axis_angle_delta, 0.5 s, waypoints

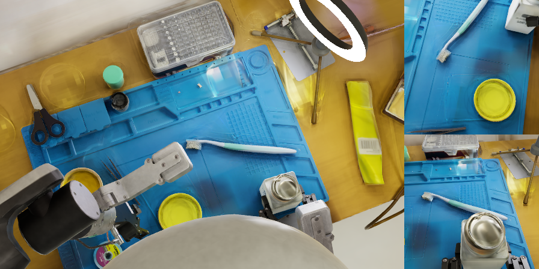R 209 -188 56, 87 -6 -50, -7 -100 0, 53. L 279 45 67, 5 -30 -95, -98 -18 0, 0. Camera 110 -8 1107, 23 -9 -97, -36 -93 0

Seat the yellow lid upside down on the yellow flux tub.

right position: -0.5 0.1 0.1; rotation: -0.34 -0.75 0.56 0.9; gripper: 6.9
left position: 0.9 -5.6 -3.0; rotation: -0.39 0.26 -0.88 0.3; gripper: 2.2
